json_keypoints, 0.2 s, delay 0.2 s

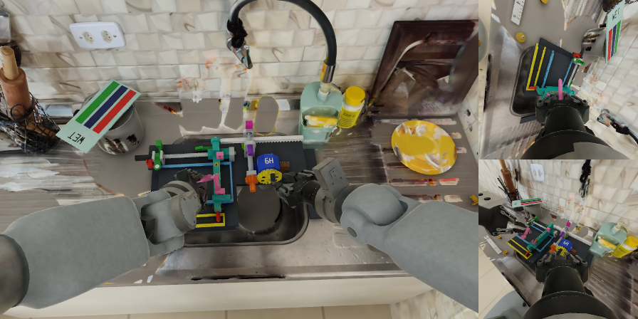R 496 -168 176, 58 39 -72, 56 -83 1, 30. L 503 10 171, 61 -16 -77, 77 35 53, 14. Camera 126 -62 952, 48 -2 -88, -4 -100 0
{"right": {"points": [425.9, -214.8, 262.0, 481.6, -147.8, 175.9, 509.5, -188.7, 176.4]}, "left": {"points": [429.8, 29.6, 264.0, 516.2, 16.0, 180.1, 490.4, 4.3, 162.2]}}

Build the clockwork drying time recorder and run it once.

{"right": {"points": [425.7, -214.7, 262.0, 481.3, -147.5, 175.8, 509.6, -189.0, 176.4]}, "left": {"points": [431.4, 16.3, 266.1, 511.2, -4.5, 178.3, 496.0, -0.8, 165.9]}}
